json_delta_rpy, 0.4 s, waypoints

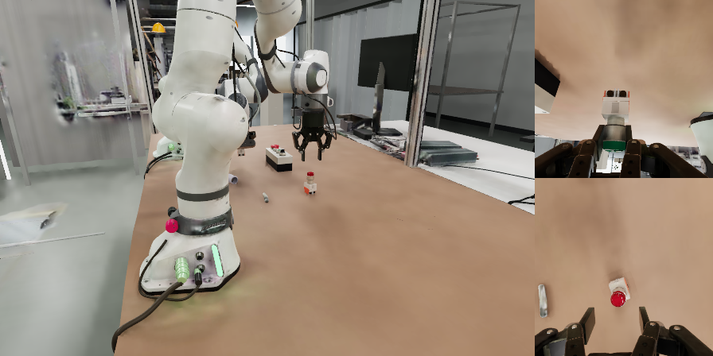R 412 -166 132, 0 0 -100, 99 -11 0, 56. L 241 238 105, 16 77 -62, -99 15 -7, 28. Camera -50 -1213 454, 26 91 -33, 96 -28 -1

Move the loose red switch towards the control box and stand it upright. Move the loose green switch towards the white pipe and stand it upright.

{"right": {"position": {"x": -0.2, "y": 0.0, "z": -0.2}}, "left": {"position": {"x": -6.8, "y": -6.1, "z": -38.8}, "rotation": {"roll": 2.6, "pitch": 3.8, "yaw": 0.4}, "grip": 0.00}}
